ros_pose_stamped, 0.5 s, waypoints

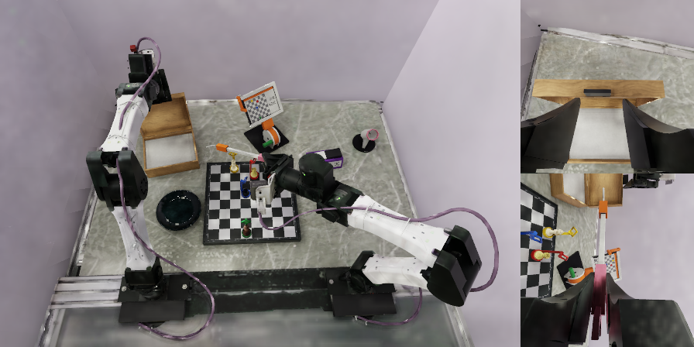R 280 -21 275, 56 79 -26, 36 5 93, 14. L 580 331 224, 78 16 -60, 20 -98 0, 56. Camera -173 22 953, 52 -4 -86, -4 -100 2
right_pose: {position: {x: 0.2801, y: -0.0207, z: 0.2749}, orientation: {x: 0.337, y: 0.718, z: 0.599, w: 0.106}}
right_gripper: {position: 0.0138}
left_pose: {position: {x: 0.5803, y: 0.3314, z: 0.2243}, orientation: {x: -0.890, y: -0.088, z: -0.445, w: 0.046}}
left_gripper: {position: 0.0557}

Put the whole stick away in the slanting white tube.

right_pose: {position: {x: 0.2801, y: -0.0207, z: 0.2751}, orientation: {x: 0.338, y: 0.718, z: 0.599, w: 0.106}}
right_gripper: {position: 0.0000}
left_pose: {position: {x: 0.5978, y: 0.3398, z: 0.2220}, orientation: {x: -0.882, y: -0.089, z: -0.461, w: 0.045}}
left_gripper: {position: 0.0559}
